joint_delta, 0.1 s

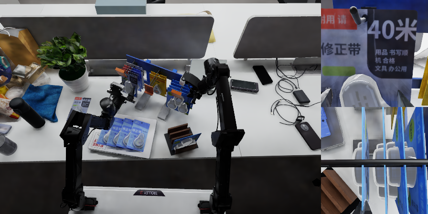R joints 6 129 147 -93 -28 -56, 456 -179 222, 15 49 -86, 91 -40 -7, 2. L joints -13 127 66 69 11 0, 568 137 144, 91 -41 8, -41 -91 1, 68. Camera -103 -48 987, 54 0 -84, 3 -100 1

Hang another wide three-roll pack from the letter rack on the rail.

R500500500500499500513 L500500500500500500520
